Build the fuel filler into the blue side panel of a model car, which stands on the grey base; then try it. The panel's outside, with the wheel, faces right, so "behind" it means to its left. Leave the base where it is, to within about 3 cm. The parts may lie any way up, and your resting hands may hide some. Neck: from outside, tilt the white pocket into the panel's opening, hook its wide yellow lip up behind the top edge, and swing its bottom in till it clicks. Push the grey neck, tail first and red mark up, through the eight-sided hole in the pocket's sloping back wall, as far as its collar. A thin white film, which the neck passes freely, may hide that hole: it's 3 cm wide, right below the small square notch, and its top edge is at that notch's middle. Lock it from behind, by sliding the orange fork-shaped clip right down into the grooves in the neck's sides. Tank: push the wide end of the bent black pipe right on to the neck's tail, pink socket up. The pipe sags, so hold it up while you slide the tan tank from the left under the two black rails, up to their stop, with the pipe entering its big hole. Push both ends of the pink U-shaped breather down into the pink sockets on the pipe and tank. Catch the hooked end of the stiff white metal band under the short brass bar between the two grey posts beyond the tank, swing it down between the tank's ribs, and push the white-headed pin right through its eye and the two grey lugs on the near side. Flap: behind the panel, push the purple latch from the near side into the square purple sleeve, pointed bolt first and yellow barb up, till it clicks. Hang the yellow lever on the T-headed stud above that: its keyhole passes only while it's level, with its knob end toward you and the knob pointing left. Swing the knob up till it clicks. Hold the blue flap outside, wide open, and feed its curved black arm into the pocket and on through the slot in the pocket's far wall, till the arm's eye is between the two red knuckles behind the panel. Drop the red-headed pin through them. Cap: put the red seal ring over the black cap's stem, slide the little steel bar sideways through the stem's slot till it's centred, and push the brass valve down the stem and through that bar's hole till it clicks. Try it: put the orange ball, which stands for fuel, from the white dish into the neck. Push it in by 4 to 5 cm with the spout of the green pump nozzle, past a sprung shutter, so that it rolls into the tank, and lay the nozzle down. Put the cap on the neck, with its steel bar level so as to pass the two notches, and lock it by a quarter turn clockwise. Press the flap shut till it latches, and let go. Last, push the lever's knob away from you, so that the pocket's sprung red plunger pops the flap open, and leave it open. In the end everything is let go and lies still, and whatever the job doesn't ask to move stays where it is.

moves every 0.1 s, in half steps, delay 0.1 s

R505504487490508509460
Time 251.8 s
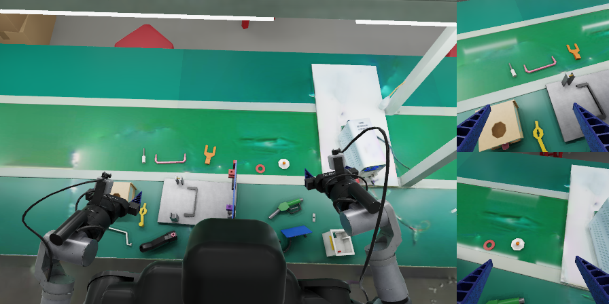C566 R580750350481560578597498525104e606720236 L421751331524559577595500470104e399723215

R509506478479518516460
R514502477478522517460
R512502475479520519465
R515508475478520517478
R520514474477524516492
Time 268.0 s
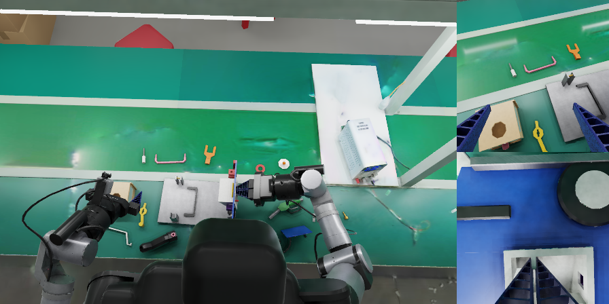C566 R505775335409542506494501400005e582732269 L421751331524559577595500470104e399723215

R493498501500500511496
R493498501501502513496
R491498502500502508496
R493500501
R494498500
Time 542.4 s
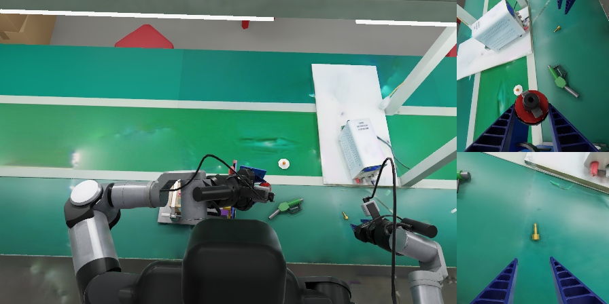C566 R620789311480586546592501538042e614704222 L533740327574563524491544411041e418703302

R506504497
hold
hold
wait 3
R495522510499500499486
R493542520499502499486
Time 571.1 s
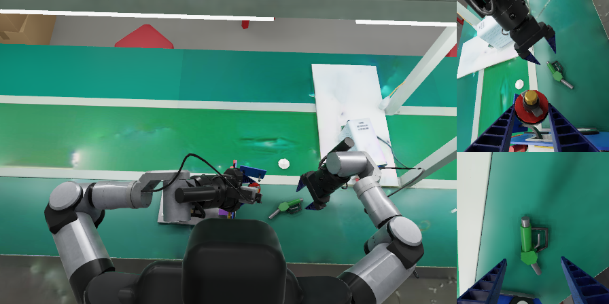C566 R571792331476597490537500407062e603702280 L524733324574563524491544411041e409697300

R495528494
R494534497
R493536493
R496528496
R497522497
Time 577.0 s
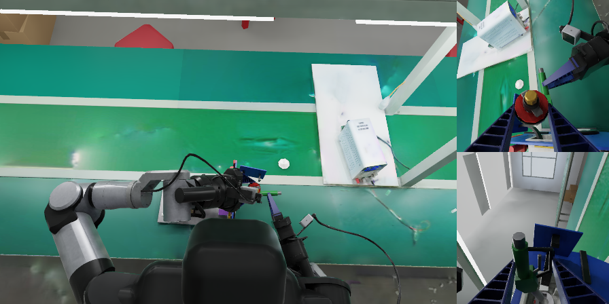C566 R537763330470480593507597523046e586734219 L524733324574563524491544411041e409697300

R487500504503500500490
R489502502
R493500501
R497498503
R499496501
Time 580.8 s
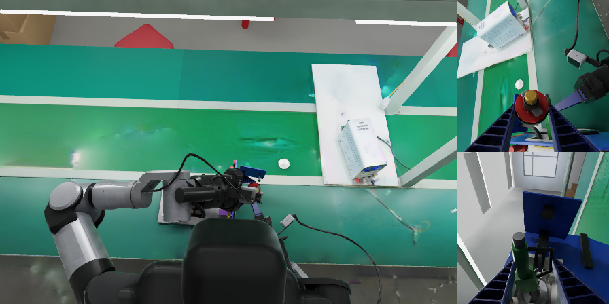C566 R523768331471478593506597524046e575740223 L524733324574563524491544411041e409697300

R487504501
R487504501
R489504500
R492504500
R496502498
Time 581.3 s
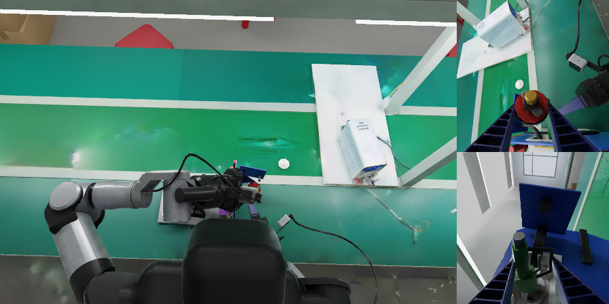C566 R520769331471478593506597524046e573741223 L524733324574563524491544411041e409697300

hold
hold
hold
hold
hold
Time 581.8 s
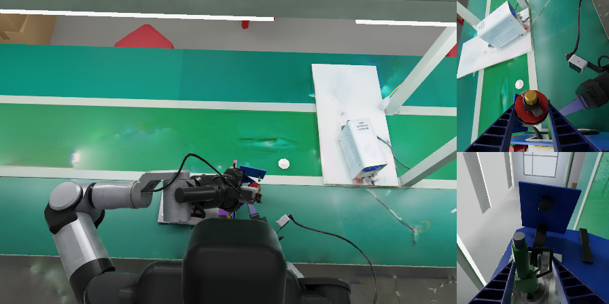C566 R520769331471478593506597524046e574740223 L524733324574563524491544411041e409697300

hold
R518494499
R537486499
R548482499
R548480499
R551480499
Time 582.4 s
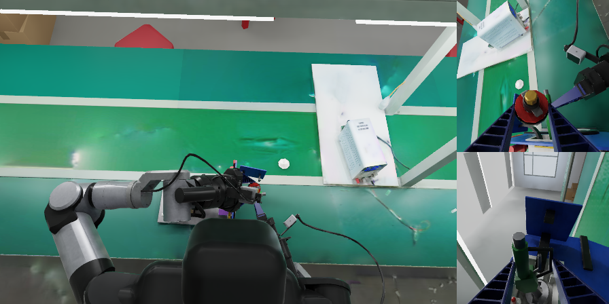C566 R529765330470478593506597524046e581737221 L524733324574563524491544411041e409697300

R555478498
R562480497499500501490
R570482496496498504490
R554484497
R553498492484498509490
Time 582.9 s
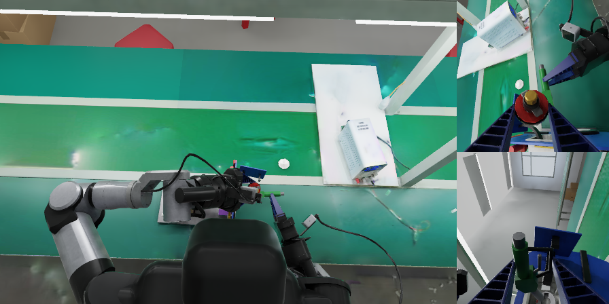C566 R542762329469480593504597522046e591730219 L524733324574563524491544411041e409697300

R561512487472496517490
R564516484470496517490
R562518484468496518490
R556518484468498518490
R552518485468498518490
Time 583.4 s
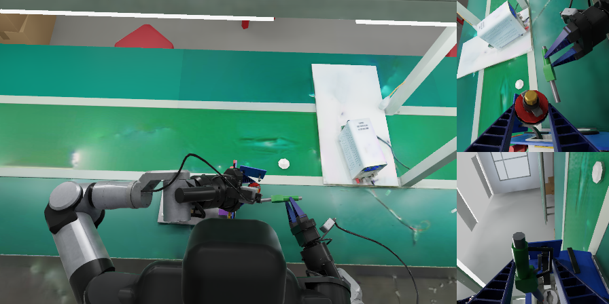C566 R558767325468502595487599493046e603718217 L524733324574563524491544411041e409697300

R540516485468500518490
R535518485468502516490
R525518485468502518490
R520518487467504517490
R515516486467506517490
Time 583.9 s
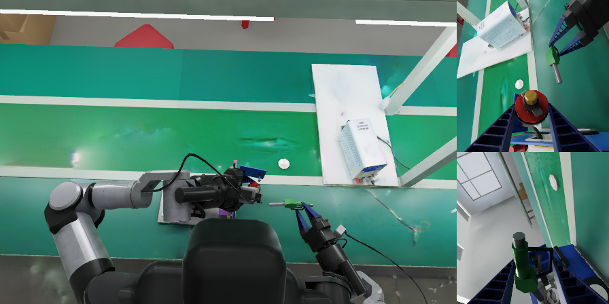C566 R567773321468526591470588464046e612705218 L524733324574563524491544411041e409697300

R512516486467506517490
R513516488468506516490
R513516488468508516490
R515518486468510516490
R512516486470512514490
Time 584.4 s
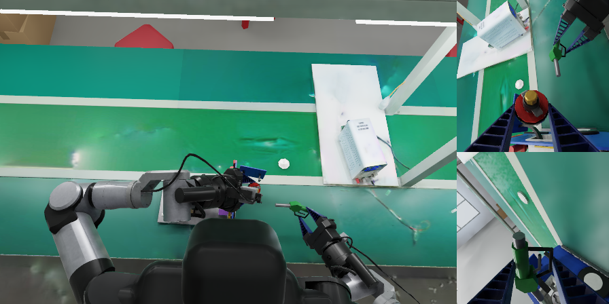C566 R571778317468548582454568443046e615698218 L524733324574563524491544411041e409697300

R512516486468512513490
R513516488468514513490
R516516488470516511490
R516514488470518511490
R519512491471520510490
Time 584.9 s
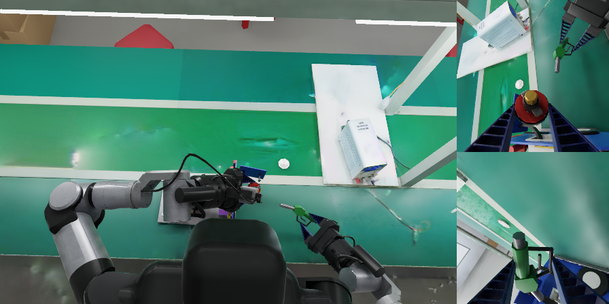C566 R574785312472568567439541433046e611700211 L524733324574563524491544411041e409697300

R520510492473520509490
R513512491471520507490
R509514492470520506490
R499514493473522506490
R493514493474522505490
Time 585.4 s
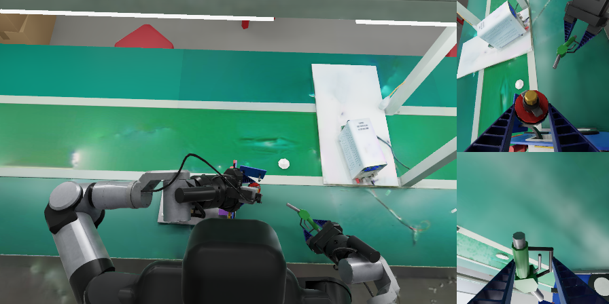C566 R577790308479584550423518439046e603711208 L524733324574563524491544411041e409697300

R480514493474522502490
R472514493476524500490
R461514493476524500490
R459516491475524499490
R472506499487514501490e475538523
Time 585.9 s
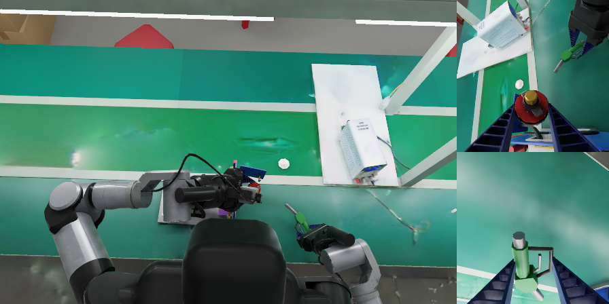C566 R571796304489594532410504456046e598722214 L524733324574563524491544411041e409697300

R477508499492510500490e477530516
R485516495487514498490
R479514498490510501490
R492516500494504500490
R497516500
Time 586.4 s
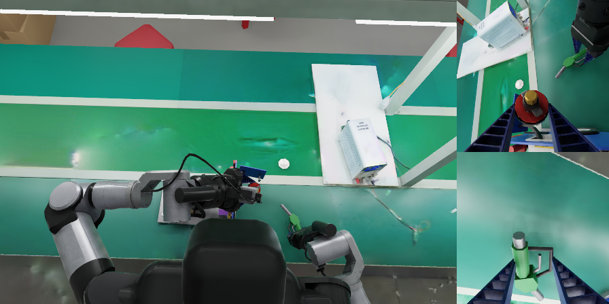C566 R567799303492596525407501464046e593729219 L524733324574563524491544411041e409697300

R500514500
R500514500
R500512500
R499512499
R500512500
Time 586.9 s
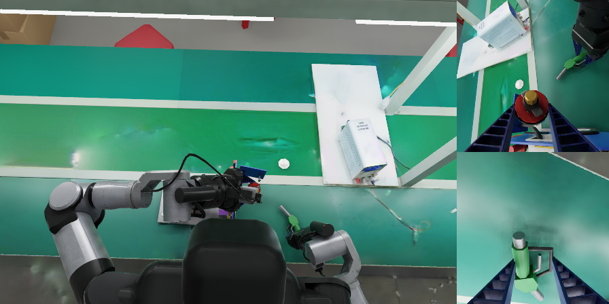C566 R567802303492597525407501463046e592730219 L524733324574563524491544411041e409697300

R500508500
hold
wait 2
R499502501
R500506500
R500508500
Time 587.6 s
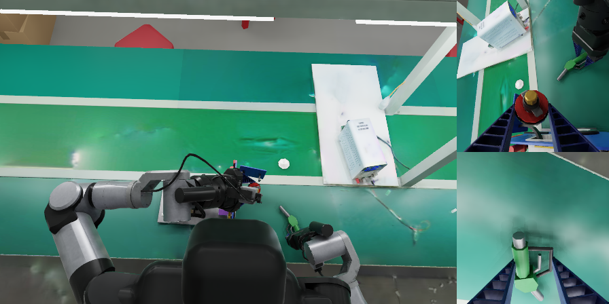C566 R566804304492597525407501463046e592730219 L524733324574563524491544411041e409697300

R500510500
R499508499500502500490
R500500500500500500490
R500500500
hold
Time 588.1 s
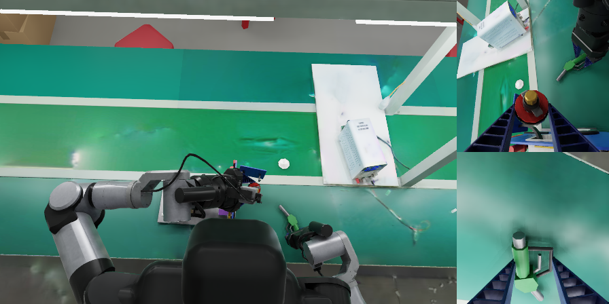C566 R566805304492596526407502463046e591730219 L524733324574563524491544411041e409698300

hold
hold
hold
R501500499500500500514 L502496517491492490490
R501500499500500500513 L504494534480484481490
R502476493500502500511 L500496544477482481490
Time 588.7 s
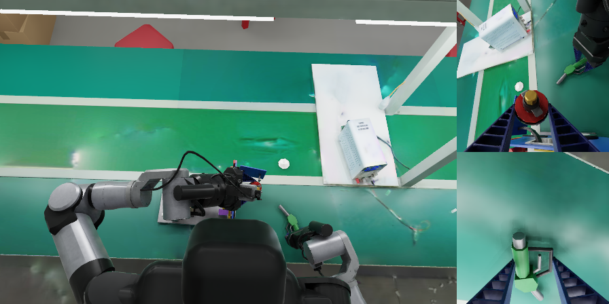C566 R566805304492596525407502463057e592730220 L525732327577560523499538407041e409699299

R503452489 L498496542478482482490
R496444504498504513500 L500494541478482482490
R491448517493506525500 L501494540477484481490
R493450531492510529500 L501494540477484481490
R491454535490512531500 L501496543478482482490
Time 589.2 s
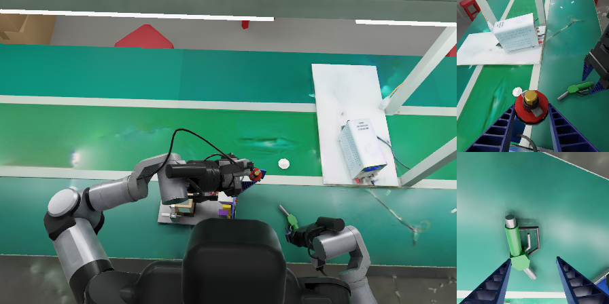C566 R563792305477595520407484468058e596728223 L525730337583551523518516403041e408703297

R490454536490512531483 L503494538480482481490
R490454536490512534483 L501494537480484481490
R489456535490512534490e500508544 L501496537477484481490
R490456534489512532500e500508544 L501496537477482481490e512530489
R486454535489512535500 L500496533478482482490e512530489
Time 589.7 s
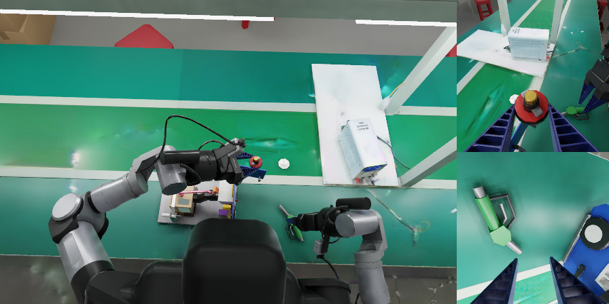C566 R558781312449585514414452480041e598729234 L526729346587540527533492406041e409708295

R487456536490512534500 L500496530478484482490
R487456533489512532500 L502494528478484479490
R484456533489512535500 L500494527477484481490
R486456535489512535500e510490534 L499496523477484481490
R486456532489512535500e513488532 L499494520480482481490
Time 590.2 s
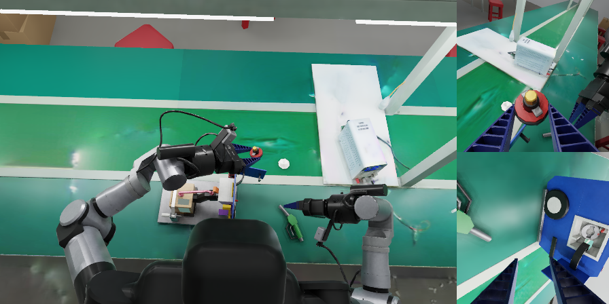C566 R554768321425566512434425494041e597729244 L527727352589531533542466416041e411715292

R487458531487510533500 L499496514478484482490
R483458532486510535500 L502492511478486482490
R482456533489512535500 L500492511480484481490
R484456533489512535500 L498494510480482481490
R486456532487512533500e499496523 L501494504477484481490
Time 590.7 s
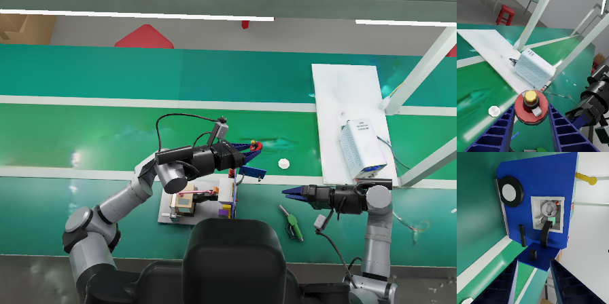C566 R549757328409540513461408509041e597729252 L526726356588523541547443433041e414721288

R484454533489512535500e501494518 L501492501478486479490
R485460530487510533500 L499494501480484481490
R483458532486510535500 L499494499480484481490e526542466
R482456530487510536500 L502492496480486481490
R485454530489510535500 L499494499477484481490
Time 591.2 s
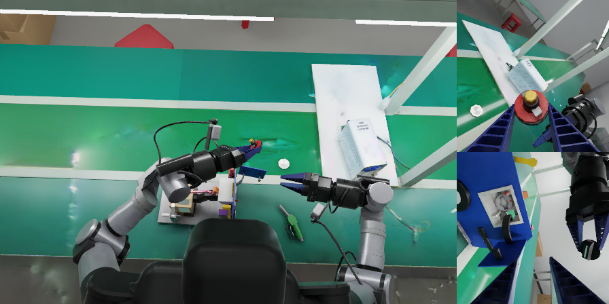C566 R544745336402511519494403522041e594730257 L527724356585517550543423453041e419730281

R486454532489512535500 L497494497478484482490
R486454535489512535500 L499494496480484481490
R491476519493506520500e493504501 L500494497489492488490
R494478517494506517500e494504500 L500496497489494491490
R492476518492506521500 L497496500486490488490
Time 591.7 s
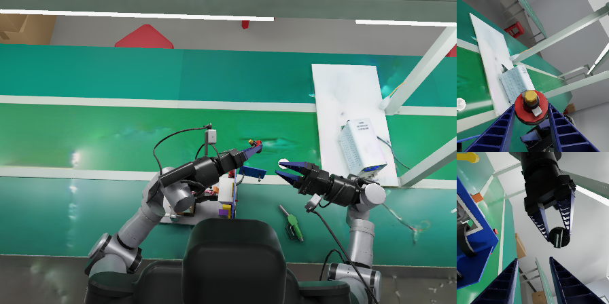C566 R541735343404488527520407531041e589733259 L526723356581514557536411471041e425737274

R489474518493506522500 L500496497486490488490
R495484513497504511500 L499498499492494494490
R497486508497504508500 L499496499495496494490
R497482511497504511500 L499498501495494494490e496500498
R495486510497504511500 L500498500493496495490e493498501
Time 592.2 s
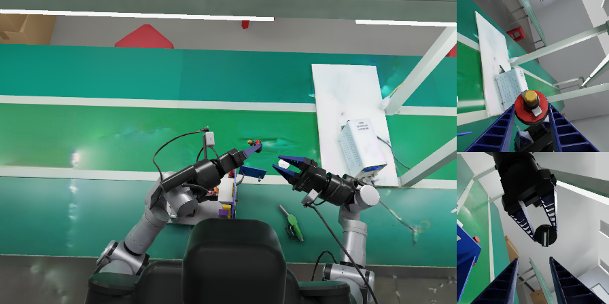C566 R539730346408476531534412534041e585735258 L526723356578513561530407482041e430740270

R498488510497504508500 L502498496496498496490
R498488507498502507500 L501496499496498496490
R500490506498502507500 L500498500496496496490
R498492507498504507500
R498492507498504507500 L499500499496498496490e487494507
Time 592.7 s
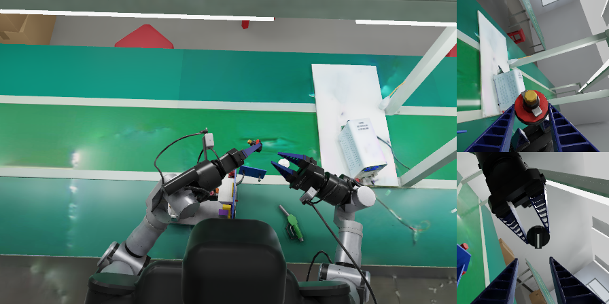C566 R538728348410472534540415534041e583736258 L526722355577512563528405485041e430740270

R498492504497502506500 L499500499494498497490e484492509
R501494504
L501496499
hold
hold
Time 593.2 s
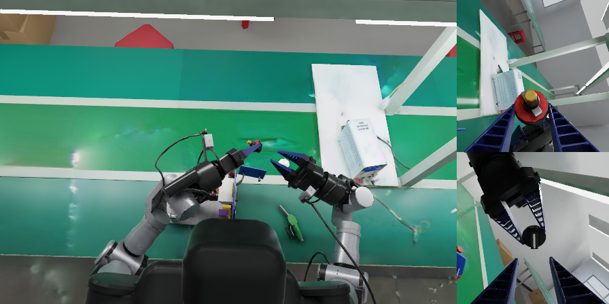C566 R538727348411470535542416535041e582737258 L526722355577513563527404487041e428740270

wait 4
R480492508500500500482
R465486515499500501482
R461486514500498500491
R468490510
R474494507
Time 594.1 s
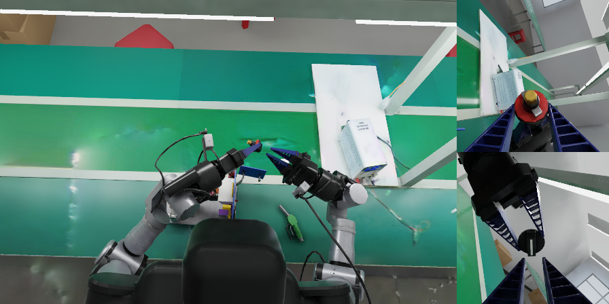C566 R532724352412470535543417535024e580737259 L526722355577513563527404487041e428739270

R479496506
R483496505
R484498504
R486498502
R486498502
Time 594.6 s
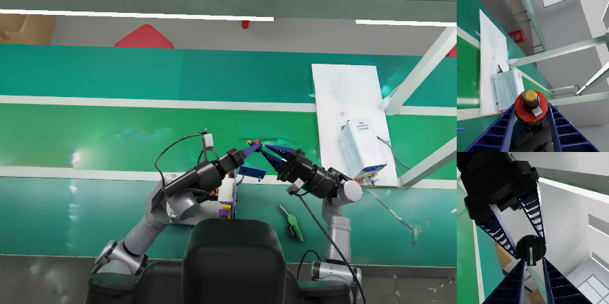C566 R528723353412469535543417535024e578738260 L526722355577513563527404487041e428739270

R486498502
R484498504
R490500501499498499477
R494502500499498499477
R499500501500500500489
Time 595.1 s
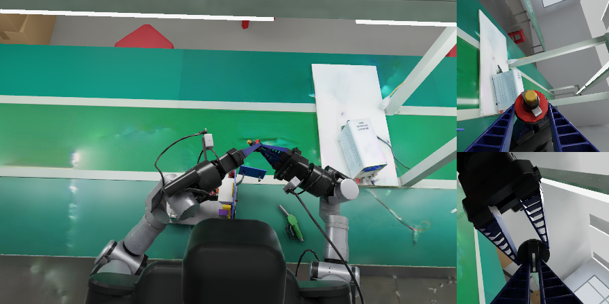C566 R526722354411470535542417536012e578738261 L526722355577513563527404487041e428739270

R500500500500500500489
R500500500500500500489
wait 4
L501502499500500500517
L501502499500500500517
L501502499500500500515
hold
hold
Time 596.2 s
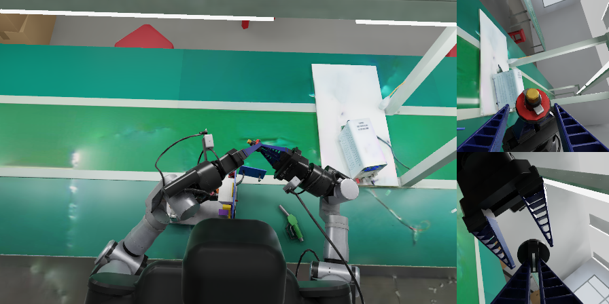C566 R526722354411470535542417536012e578738261 L526722355577513563527404487058e427739269

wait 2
L477494483
L455490465
L445488461497502500500
L447486459493504498500
R500496530506496489490 L449482471485508498500
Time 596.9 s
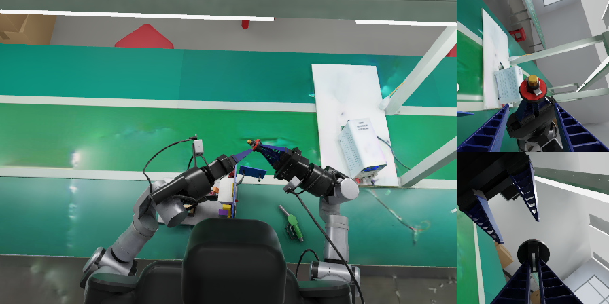C566 R526722354411470535542417536012e578736263 L516720348578514561526404489058e418738266

R502492558509492478490 L453480478476512498500
R502488552508494482490 L465480491483508499500
R499502525506494486490 L462480491480510499500
R498514510506494486490 L454478482470516497500
R500514508506494486490 L448478488470512500460
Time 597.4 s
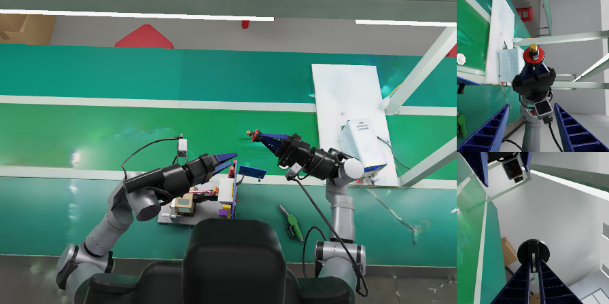C566 R526722363405482527526409531012e581729275 L505716342585525546523403510058e405729269

R498514507506494486490 L454482488470510503460e469462520
R499518499506494486490 L461486484469508504460
R499524487506494486490 L467488484469506507475
R498528483506494486490 L477496481467506511490
R498530483506494486490 L482498481468504513500
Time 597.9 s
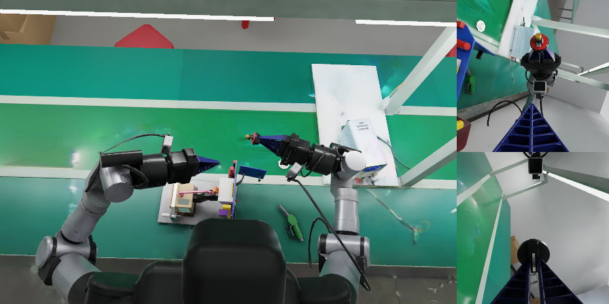C566 R525728361402495520510404525012e583726278 L496714336586543528531413539000e397716277

R498530480506494486490 L487500480468504516500
R498530480508494485490 L491504478468502518500
R497528481508494485490 L492504480471500519500
R498526483506494486490 L493504477471498519500
R498528480506494486490 L493504477472496520500
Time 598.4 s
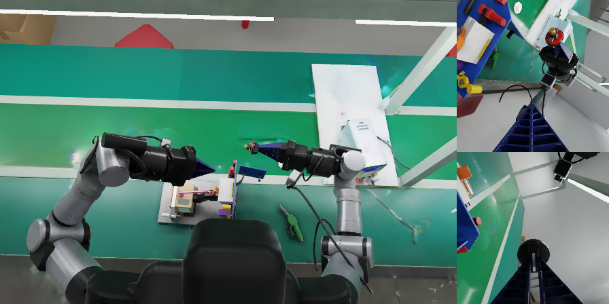C566 R525735357401506515497402519012e585725277 L493715331578561514542432561000e397706285

R498530480506494486490 L493504477474494522500
R497530479506494486490 L491504478476492522500
R497528479506494486490 L491504478478490523500
R498528474506496486490 L491504478479486525500
R498528472505496487490 L491504478482486525500
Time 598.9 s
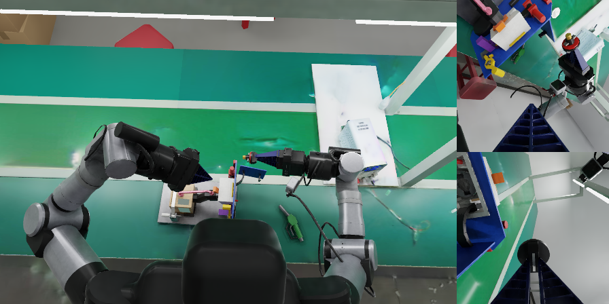C566 R524742351402518511483402513012e587726274 L491716325563577504546458578000e399696293

R497530470506496489490 L493504477483484526500
R497530470506496489490 L493504477485482528500
R497532464503496492490 L493504477486482529500
R496532463503496492490 L495504477486482526500
R497532462503498492490 L501506477488482525500e522442521
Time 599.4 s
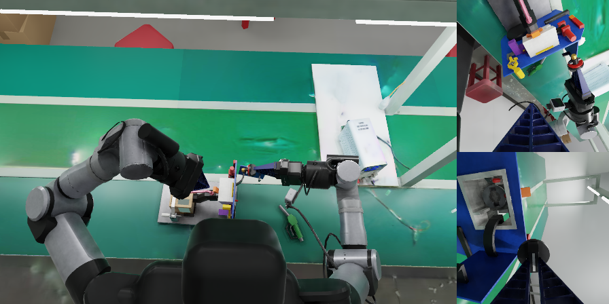C566 R524751343404527508474404508012e589729268 L489718319542591500538482591000e405686300

R497530462505498493490 L504512478489478526500e525436521
R496532460503496492490 L508514482492476527500
R493532460503496492490 L515518478493478525500
R495530462505498493490 L521520478496476525500
R495532462503498494490 L525522477496474525500e557450521
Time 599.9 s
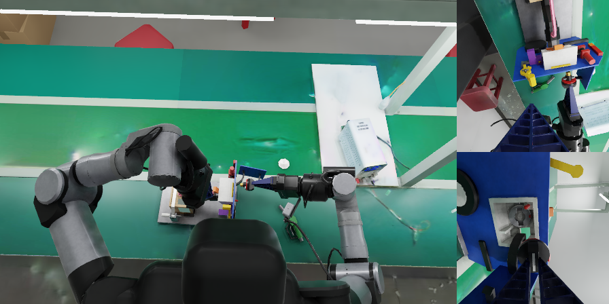C566 R523759333406534507466406503012e590732260 L492722313520598499518497598000e415675306

R483524475 L528522480499476523500e556446517
R474516489 L523520487501478518500
R475512496 L522518488499484514500
R486508497 L509508495500492508500
R487506498501500499490 L507506496501492507500e517466498
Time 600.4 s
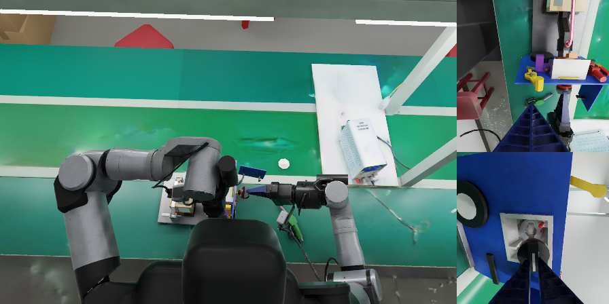C566 R519763329406535506465406503012e589734256 L498727309506600500501500600000e428668310

R487506498 L509508495501490507500e521460497
R486504497 L509506498502490509500
R490506498 L509506495501492507500
R490504498 L506506495500494506500
R490504498 L504506496500494506500
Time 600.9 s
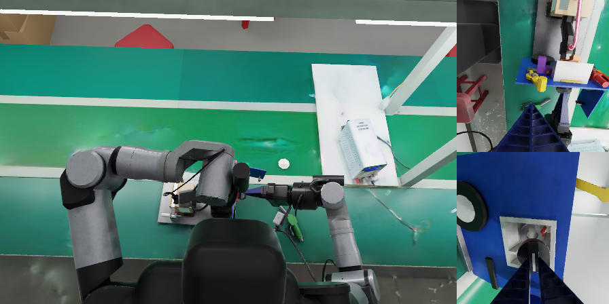C566 R516764329407536507464407502012e587735255 L501729307500600500493500600000e433663310

R490504498 L506504497500494506500e514474495
R492504500 L506504497501494504500e514470495
R493504498
R496502498
hold
